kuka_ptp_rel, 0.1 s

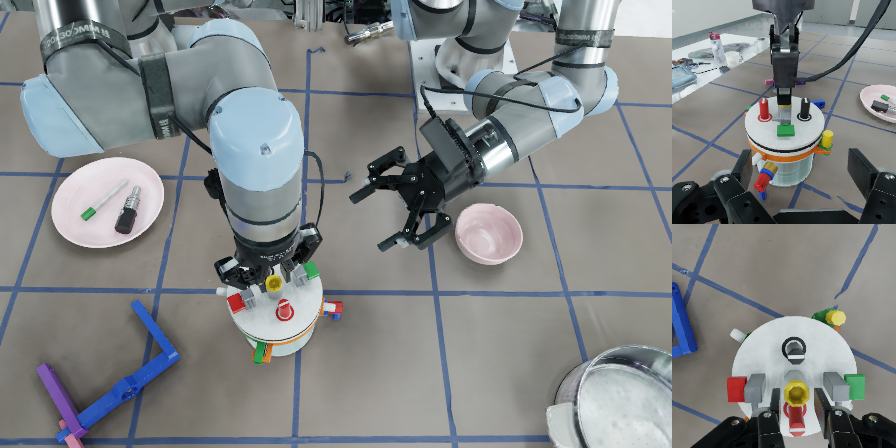R joints 108 -61 77 -106 -91 -189, 605 -37 182, 0 -1 -100, -45 89 -1, 32. L joints -80 -106 -132 -1 28 -304, 530 92 205, 39 -82 -41, -90 -44 2, 82. Camera 876 14 801, -50 5 -86, 1 100 5

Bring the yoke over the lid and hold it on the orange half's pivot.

L: GRIP(81.4)
